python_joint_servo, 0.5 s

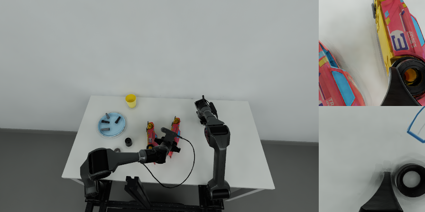R joints 8 133 -97 -20 60 91, 463 -307 15, 6 -27 -96, -97 -25 1, 54. L joints -70 106 -72 49 41 -80, 252 -75 124, 62 -22 -76, -39 -92 -5, 37. Camera -134 -39 1023, 57 3 -82, 5 -100 -1
right.servo_j([0.135, 2.322, -1.701, -0.346, 1.039, 1.585])
right.gripper.move(0.054)
left.servo_j([-1.225, 1.852, -1.250, 0.861, 0.718, -1.397])
left.gripper.move(0.037)

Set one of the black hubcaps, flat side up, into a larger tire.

right.gripper.move(0.025)
left.servo_j([-1.225, 1.856, -1.249, 0.863, 0.716, -1.398])
left.gripper.move(0.049)
